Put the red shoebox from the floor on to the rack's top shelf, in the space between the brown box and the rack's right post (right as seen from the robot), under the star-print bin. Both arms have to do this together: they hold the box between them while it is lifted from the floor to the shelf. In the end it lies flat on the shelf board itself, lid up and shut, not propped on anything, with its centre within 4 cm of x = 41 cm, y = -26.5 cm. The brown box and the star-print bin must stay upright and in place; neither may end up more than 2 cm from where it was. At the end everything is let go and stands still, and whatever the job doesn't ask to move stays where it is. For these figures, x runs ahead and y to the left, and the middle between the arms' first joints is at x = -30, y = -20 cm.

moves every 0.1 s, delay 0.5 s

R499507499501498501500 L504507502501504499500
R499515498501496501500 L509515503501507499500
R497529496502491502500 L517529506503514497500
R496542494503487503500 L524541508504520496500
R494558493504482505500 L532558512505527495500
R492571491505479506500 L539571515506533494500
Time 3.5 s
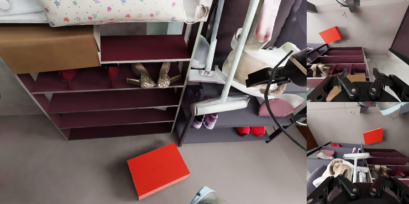C553 R580589335494587549401500487087 L402589314495588548400499491087

R491582490506476507500 L543581517507537493500
R490588489506474507500 L545588518507540492500
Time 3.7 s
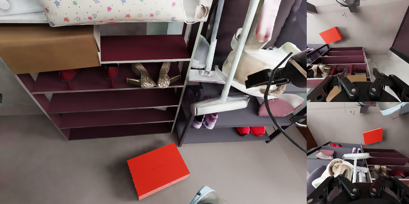C553 R580591335492587549401500485087 L404591315497587548400500494087

R490593489507473507500 L546593517508541492500
R489596489507472508500 L546596517508542492500
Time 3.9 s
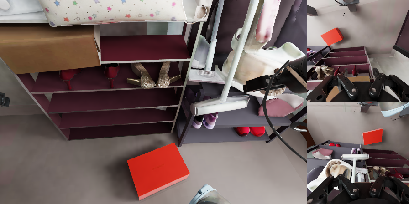C553 R579598334486586549403498477087 L408598316506586550400503507087

R489598489507472508500 L546599515508542492500
R489601489507471508500 L546601513508542492500
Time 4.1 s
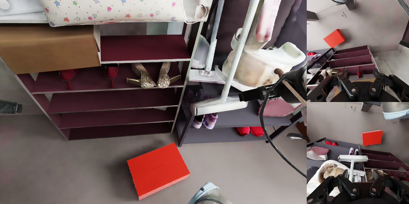C553 R578605333481585549405496470087 L412605318513585551402504518087

R488602489507471508500 L545603509508541492500
R488604489508471508500 L545604506508541492500
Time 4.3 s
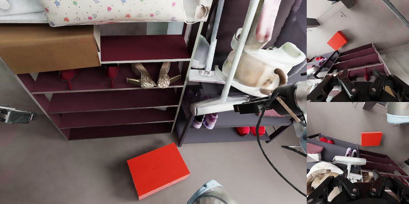C553 R577616332473583549409494459087 L417616320524583550406507534087

R487604489508471508500 L545604502508539492500
R487604489507472508500 L545604498507538492500
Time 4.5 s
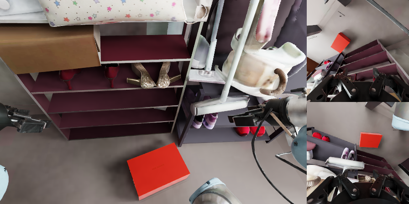C553 R576628331465581547415493448087 L423628323536581547414509550087

R487604489507472508500 L546604493507537492500
R487604490507472508500 L546604488506535492500
